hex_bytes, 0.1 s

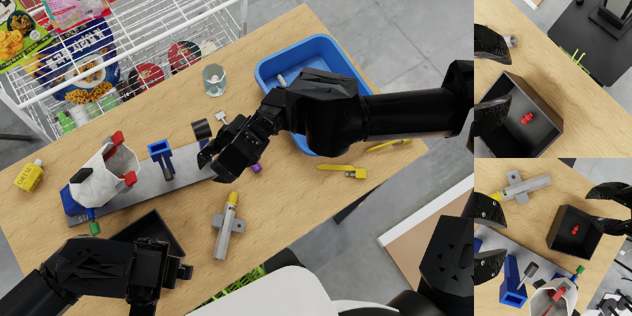R -57 896 293, -50 85 -15, -74 -33 58, 30. L -137 968 108, 4 99 14, -98 0 22, 44. Camera 1077, 0 94 34, 100 0 0

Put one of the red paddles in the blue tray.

8A588D8256FE7826B1AD88D38D87DF800800800821
